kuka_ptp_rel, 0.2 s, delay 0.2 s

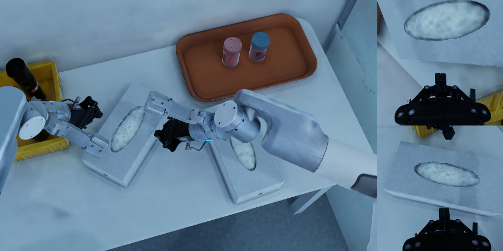R joints 59 34 -68 -94 52 47 12, 494 15 104, 35 60 -72, 88 -47 4, 0. L joints -84 37 94 -60 8 -35 -43, 590 156 95, 29 -48 -83, -46 69 -56, 0. Camera 97 38 1049, 39 -9 -92, -24 -97 0

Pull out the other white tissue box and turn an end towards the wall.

R: PTP_REL {A1 -1.12, A2 -0.23, A3 0.55, A4 -0.54, A5 0.88, A6 0.45, A7 -1.54}
L: PTP_REL {A1 -0.10, A2 -1.80, A3 0.16, A4 3.43, A5 0.89, A6 -3.02, A7 0.79}
